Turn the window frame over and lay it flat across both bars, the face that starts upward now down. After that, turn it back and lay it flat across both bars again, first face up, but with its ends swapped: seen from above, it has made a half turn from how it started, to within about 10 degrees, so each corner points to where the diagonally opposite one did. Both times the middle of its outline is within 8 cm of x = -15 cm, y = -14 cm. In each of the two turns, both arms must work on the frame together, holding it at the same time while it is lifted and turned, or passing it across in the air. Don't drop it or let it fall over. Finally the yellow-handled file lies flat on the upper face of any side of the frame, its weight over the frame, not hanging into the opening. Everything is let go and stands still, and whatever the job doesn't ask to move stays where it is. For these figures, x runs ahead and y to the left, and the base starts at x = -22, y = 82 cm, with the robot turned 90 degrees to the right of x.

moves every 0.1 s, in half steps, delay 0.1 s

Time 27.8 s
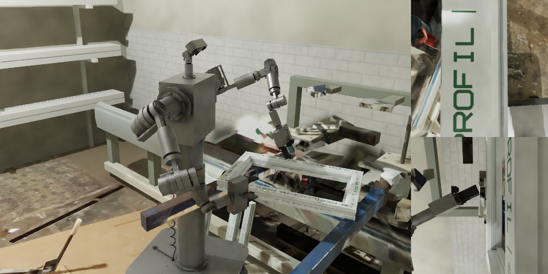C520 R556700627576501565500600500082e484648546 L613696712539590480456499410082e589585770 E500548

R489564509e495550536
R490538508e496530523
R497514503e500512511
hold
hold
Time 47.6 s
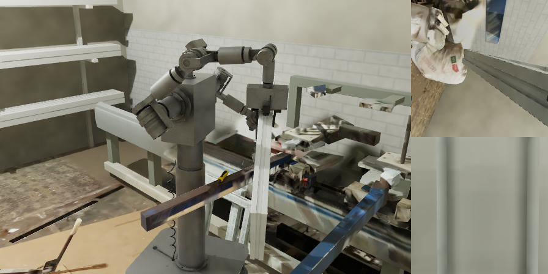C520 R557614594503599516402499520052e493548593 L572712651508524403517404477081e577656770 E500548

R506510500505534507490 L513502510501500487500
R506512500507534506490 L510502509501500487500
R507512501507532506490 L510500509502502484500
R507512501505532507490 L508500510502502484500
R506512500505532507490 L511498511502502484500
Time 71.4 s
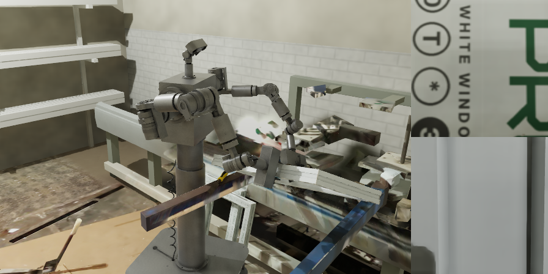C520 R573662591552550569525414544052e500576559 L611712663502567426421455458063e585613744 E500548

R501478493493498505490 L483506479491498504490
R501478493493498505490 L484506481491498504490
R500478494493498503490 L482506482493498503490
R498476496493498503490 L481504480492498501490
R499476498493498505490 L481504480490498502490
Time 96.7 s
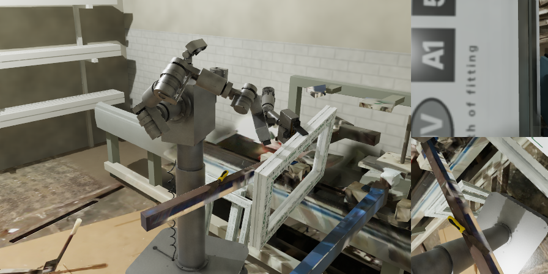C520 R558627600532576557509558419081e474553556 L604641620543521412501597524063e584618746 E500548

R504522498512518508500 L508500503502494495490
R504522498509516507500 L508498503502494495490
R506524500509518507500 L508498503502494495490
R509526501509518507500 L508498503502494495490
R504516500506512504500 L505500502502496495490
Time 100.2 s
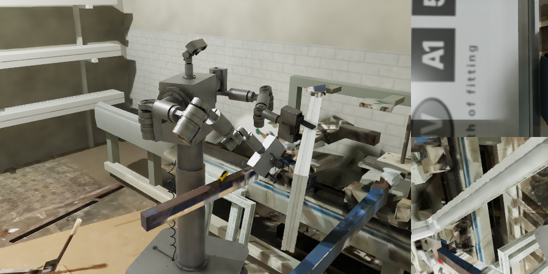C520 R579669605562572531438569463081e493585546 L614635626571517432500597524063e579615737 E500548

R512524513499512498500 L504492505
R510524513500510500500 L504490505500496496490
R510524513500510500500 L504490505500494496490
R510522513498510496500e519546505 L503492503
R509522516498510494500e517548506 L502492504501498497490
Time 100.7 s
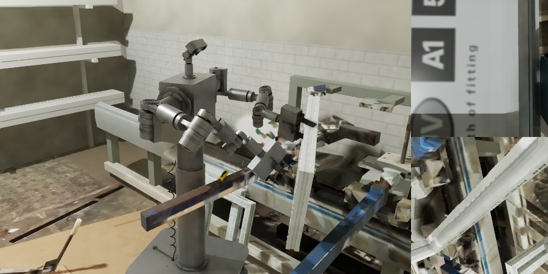C520 R582675608566571523436570468081e498595547 L615633628574515434499598522063e579615736 E500548

R509522518500510494500 L503488507501496497490
R508522519500510496500 L505488507500496496490
R507522517498510496500 L502488506500496496490
R507520517498508496500 L502490506
R508518519500510494500 L502490504501498497490
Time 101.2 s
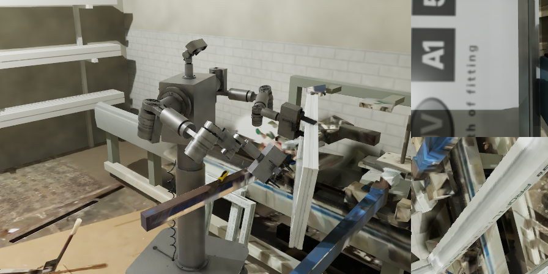C520 R584680612572568516436573474081e503606550 L616631629576514437498598520063e578614735 E500548

R506518521499510492500 L502488506498496496490
R505520524499510492500e523530530 L503488507498496496490
R506520521498510490500e524528533 L503488507499496498490
R507518523498508490500 L502488506499496498490
R502512514498504496500 L502490504
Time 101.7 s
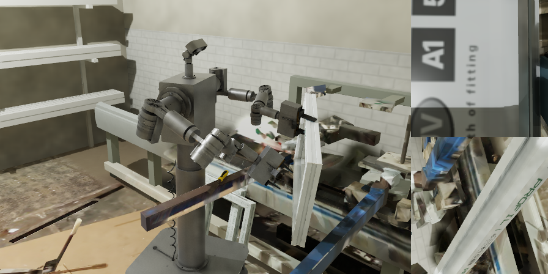C520 R586685617579562507441578479081e509615557 L616628631579513440497598518063e578613735 E500548

R500510515500506494500 L502490504501498497490
R504512520499510487500 L503486507499496498490
R501518528500508489500 L503484507498496496490
R500516526500508489500 L501486508499496498490
R499512520499506492500 L500490506
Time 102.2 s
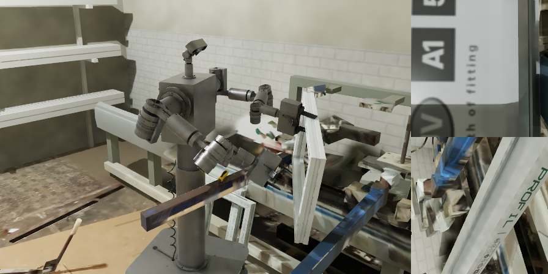C520 R587688622584554500447583483081e512625565 L617626633581512442496599516063e578613735 E500548

R498510520498506490500 L500486506499498498490
R499510524500508485500 L501484508497496497490
R497512529501508487500 L501484508497496497490
R497510529499508487500 L501484508497496499490e499486498
R498508520501504491500 L500488504e499486498
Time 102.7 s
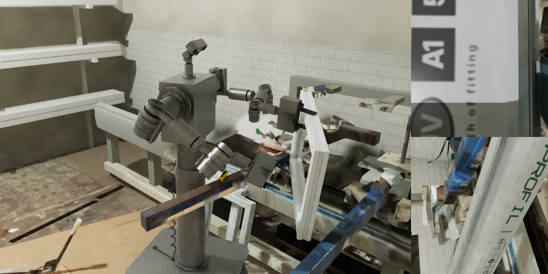C520 R587690628590543493456589486081e514635574 L617622635583511445495599512063e578612735 E500548

R497506519501504491500 L500486506499498498490
R496504521500508485500 L499484509497496499490
R494506528500506483500 L500480511496496500490
R492508529500506485500 L499480509496496500490
R492504529500506485500 L500480511496496500490
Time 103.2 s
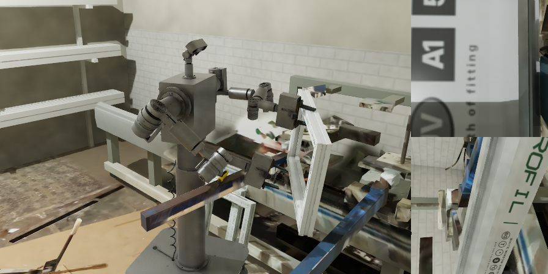C520 R586692633594531487467594489081e514644584 L616619637584510447494599508063e578610735 E500548

R492502527501506487500 L498480512496498500490
R492500523501504487500 L499480509496498500490
R496500521501504487500 L499482509496496500490
R495502519502504488500 L499484509496496500490
R496502512500502494500 L500490504
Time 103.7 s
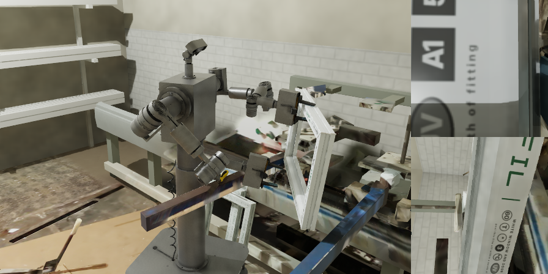C520 R584692639597518483480598491081e512652594 L616614640586508449492600503063e578608735 E500548

R499502507501500497500 L498490505497500499490
R498500505501502497500 L499486507496498500490
R500500504500502496500 L499486507e500484500
R500500506e489516505 L499488507496498500490e501484502
R500500504501500497500e490516502 L498486505
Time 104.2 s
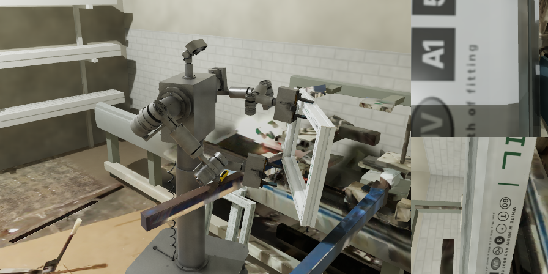C520 R584692641597514482484598492081e511654598 L615612641586508450491600500063e578607735 E500548

R498500505501502497500 L500488504497498499490
R500500504498502496500 L500490504
R500500504 L500492504496500502490
L500492504
R499500503501500497500 L500492504
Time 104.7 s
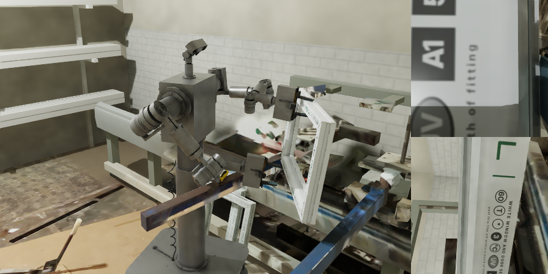C520 R584692642597512481486599492081e510657599 L614610642587507451490599498063e578605735 E500548

L499492503497498499490
R499500503 L502492504
L501492502
R501500502501502497500e490514502 L499492503
R501500502e490516502 L500494504497498499490
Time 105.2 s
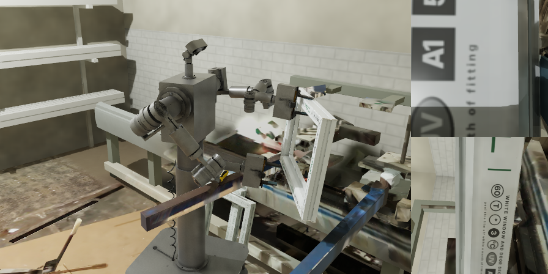C520 R584691643598510481488599492081e509657600 L614608643587507451490599496063e578605735 E500548

R499502503 L499494503
L499494503e500484500
R501500502499500498500 L501494502497500499490e501484502
R501500502 L501492502
R498500501 L502492504498498501490
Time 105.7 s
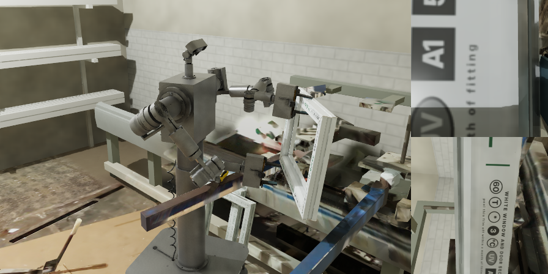C520 R584691643598509480489599492081e508659601 L614608643587506452490599495063e578603736 E500548

R499500503499500498500 L499494503
L499494503497500499490
L501496502
Re493508499
Re493510499
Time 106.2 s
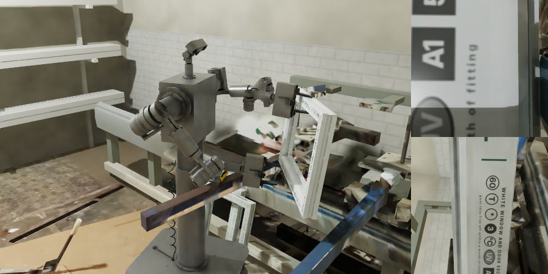C520 R584691644598508480490599492081e508660601 L614607644587507452489599494063e578602736 E500548

hold
hold
hold
R512500497
R524502497502502499500
R526500496
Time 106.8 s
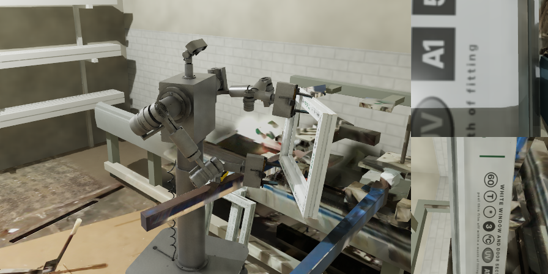C520 R585692644598508480490599492081e507660601 L614606644588506452490599494063e578602736 E500548

R523500497
R524502497
R526502496503500501500
R526502494
R524500495
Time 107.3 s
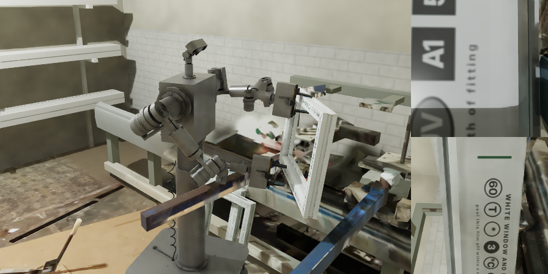C520 R592692643597509480490599494081e509659602 L614606644588506452490599494063e578602736 E500548

R524500495
R526500494 Le498488501
R526500494 Le498486501
R514500497
R516498498
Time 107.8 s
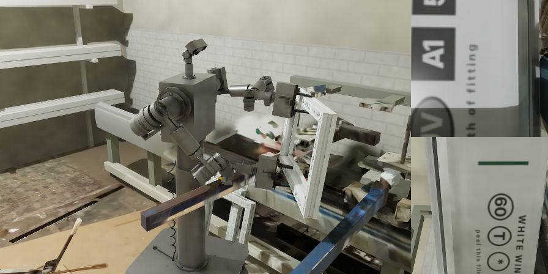C520 R599693641597509479490599494081e510657603 L614606644588506452490599494063e578601736 E500548

R524498497
R516498496
R512498497500500500495
R516498498500500500495
R510500498500500500491
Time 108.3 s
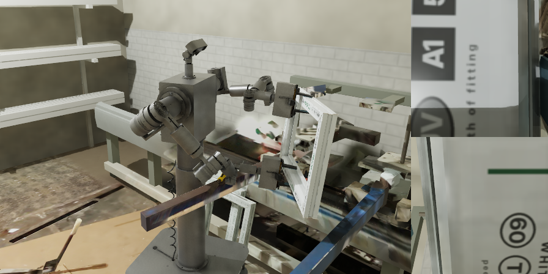C520 R603692640597509479490599494078e511656604 L614606644588506452490599494063e578601736 E500548

R502500499500500500492
R502500499500500500490
R502500499500500500492
R500500500500500500489
R500502500500500500491
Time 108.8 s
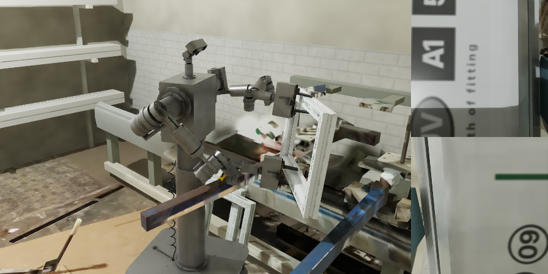C520 R604692640597509479490599494064e511655604 L614606644588506452490599494063e578601736 E500548

R499508498496496502460 L505508507496496502490e500496500
R498514494493494503460 L508516514493494505490e501502502
R497516488493494505460 L509520516493494505490
R497512493495496504490 L507516512495496504490
R499510492494496502490 L507516512495496504490
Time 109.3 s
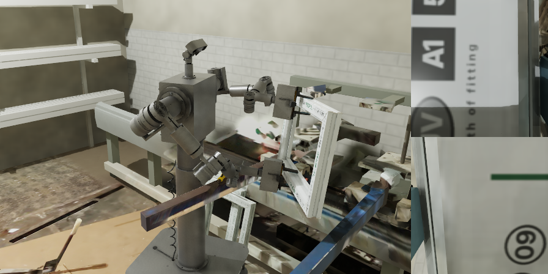C520 R604695639598510483487599489063e511655602 L616609647589506455487599489063e578602736 E500548

R500512494495494504490 L510518513495494504490
R501514493493494505490 L512520514493494505490
R503514490493494505490 L512520514493494505490
R501512491493494505490 L511522517493494505490
R500508494494496502490 L507516512495496504490
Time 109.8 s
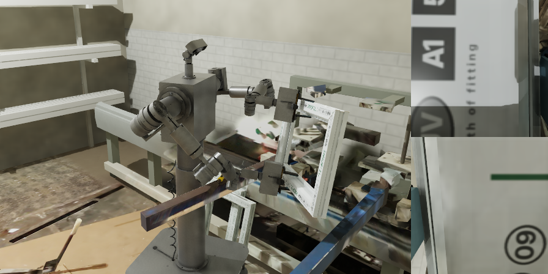C520 R604698637598514487484597482063e511654598 L619614651591508460484597482063e579606737 E500548

R502508495497496503490 L508516510497494503490
R504512494495494504490 L512518513495494504490
R505512491493494505490 L514520514494494507490
R505510491493494505490 L514520514494492507490
R503510492493492505490 L512522513493494505490
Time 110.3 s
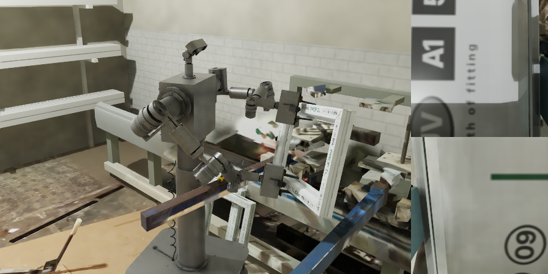C520 R605702636598517492481596477063e512653594 L622619654593510465481596477063e580609738 E500548

R503510492495494504490 L512520513493494505490
R504510490495494504490 L514520514495494504490
R505510491493494505490 L513520512495494504490
R507508491493494505490 L514522514494492507490
R506510493493492505490 L512522514494492507490
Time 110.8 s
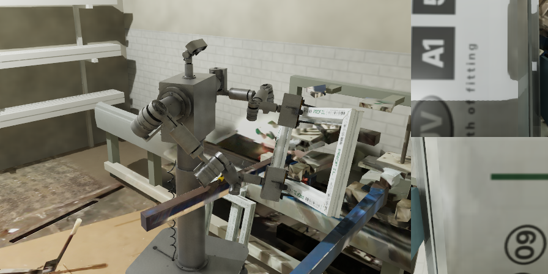C520 R606705634598522498478593471063e512651590 L625624658595512470479593471063e580613738 E500548

R507508491493494505490 L512520514494494507490
R505508491495494504490 L513518512495494504490
R505508491495494504490 L513520512495494504490
R504508490494494507490 L512522513494494507490
R505508491494494507490 L512522514494492507490
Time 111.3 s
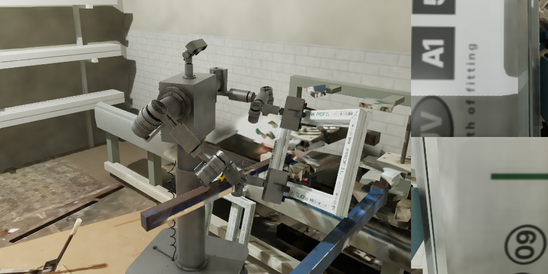C520 R607707632596527503476590464063e513648587 L629629662596516476476590464063e580616739 E500548

R507506491493494505490 L514522514494492507490
R507508491493494505490 L514522514494494507490
R505506491495494504490 L512520513496494506490
R505504491496494506490 L512520513494492507490
R504506490494492507490 L512520513494492507490
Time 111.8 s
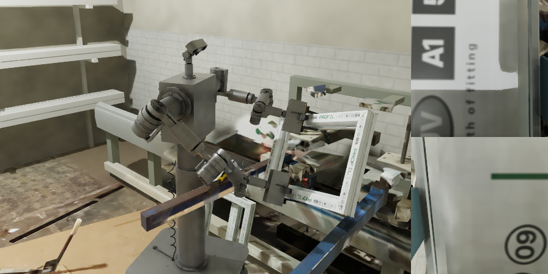C520 R608710630594533507473587458063e514645584 L633635665596521482473587458063e581619740 E500548

R504504490494492507490 L512522513494494507490
R504506490494494507490 L513522512494494507490
R507506491494494507490 L512524513495492509490
R505504491494494507490 L512522513494494507490
R503502490494494507490 L512520513494494507490
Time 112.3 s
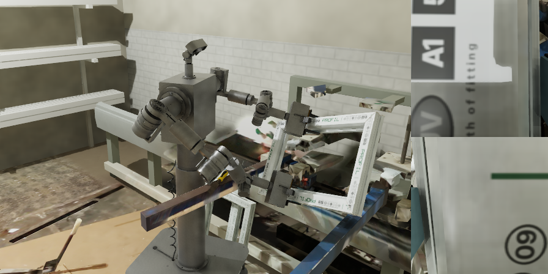C520 R609712628591540512470582452063e515641581 L636641669596526487470582452063e580622740 E500548

R504502490494494507490 L510522513495492509490
R504504490494494507490 L509524511495494509490
R503504490494494507490 L510524513494494507490
R503502490494494507490 L510522513494492507490
R504502490494494507490 L509522511495494509490
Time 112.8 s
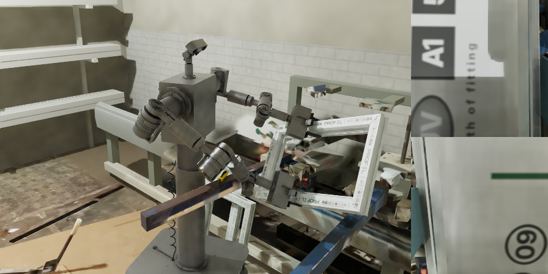C520 R609713626587547515467577445063e516636579 L639646672594533491468577445063e581625741 E500548

R503502490495494509490 L509522511495494509490
R501500491495494509490 L509524511493492509490
R500498489493494509490 L506524510493494509490
R501500491493492509490 L507524512493494509490e504498505
R503500490495492509490e501486493 L507524512493492509490e503498503
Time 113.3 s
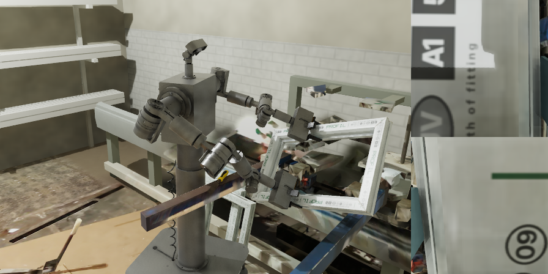C520 R609714623581556517465571439063e517631578 L641653675591540495465571439063e581627742 E500548

R501500491496496506490 L506516509496494506490
R501496491494496507490 L504520509495496509490
R497498493493494509490 L505526511494494511490
R496498491493494509490 L505526511493494509490
R498498490493494509490 L505524511491494510490
